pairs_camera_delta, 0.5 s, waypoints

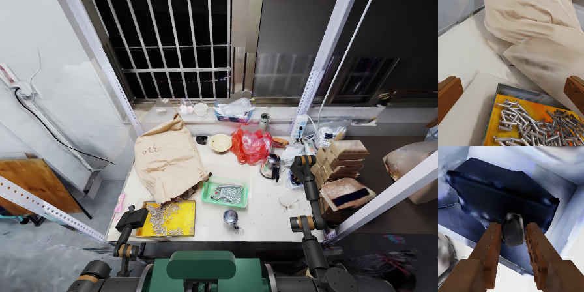R 497 213 1269, 4 51 86, 51 73 -45, 16. L -458 343 1136, 0 -47 89, 95 -28 -14, 72. Camera 1179, -3 -64 -76

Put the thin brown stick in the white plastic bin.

R: position x=-1 y=+2 z=+8 rotation rx=+0.2 ry=+0.0 rz=+0.0 grip=+11 | L: position x=+1 y=-2 z=-1 rotation rx=+0.2 ry=+0.0 rz=+0.0
